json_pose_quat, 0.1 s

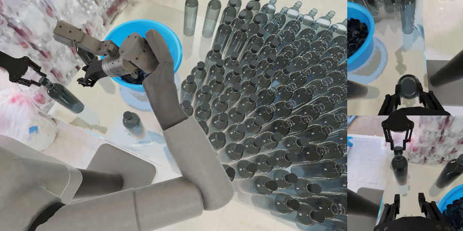R 337 -10 293, -16 79 -59, 98 20 -1, 35. L 282 155 240, 7 -72 -69, -100 -10 -1, 29. Camera 164 -384 788, 31 14 -94, 40 -92 0
{"right": {"position": [0.337, -0.010, 0.293], "rotation": [0.353, -0.566, -0.688, -0.286], "gripper": 0.035}, "left": {"position": [0.282, 0.155, 0.240], "rotation": [0.264, 0.679, -0.618, 0.295], "gripper": 0.029}}

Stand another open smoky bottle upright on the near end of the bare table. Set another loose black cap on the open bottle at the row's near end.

{"right": {"rotation": [0.352, -0.567, -0.688, -0.287]}, "left": {"position": [0.281, 0.147, 0.238], "rotation": [0.246, 0.689, -0.626, 0.272], "gripper": 0.012}}
